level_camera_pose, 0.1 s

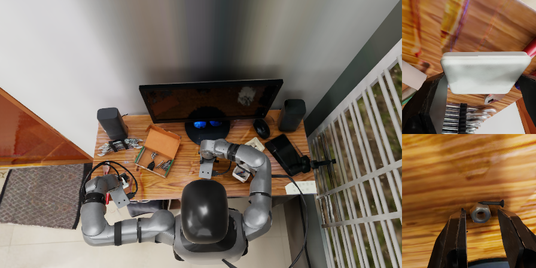R 11 1078 320, 1 100 -1, -99 1 16, 29. L -343 1031 222, -10 97 21, -89 1 -46, 64. Camera 1092, -2 92 39, 100 2 0
R503770330501600499401501516029 L414758306490597521411501454064

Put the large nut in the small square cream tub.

R503770330501600499401501516026 L414758306490597521411501454023
